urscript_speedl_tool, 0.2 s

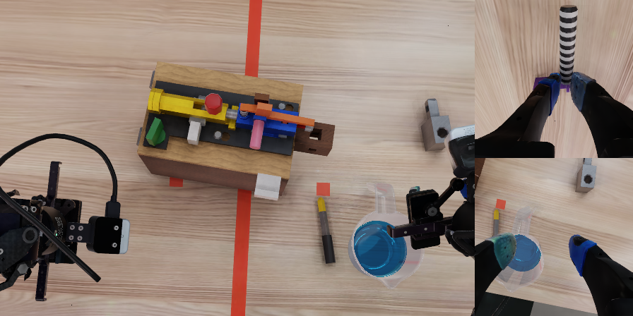R 232 638 120, -4 87 49, 99 -4 16, 49. L -226 763 90, 1 99 13, -8 13 -99, 10. Camera 819, 0 97 24, 100 0 0

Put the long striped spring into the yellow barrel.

speedl(in_tool([0.000, 0.000, 0.000, 0.00, 0.00, 0.00]), a=5) # right
rq_move(120) # right
speedl(in_tool([0.020, -0.123, -0.040, 0.65, 0.00, 0.08]), a=5) # left
rq_move(255) # left
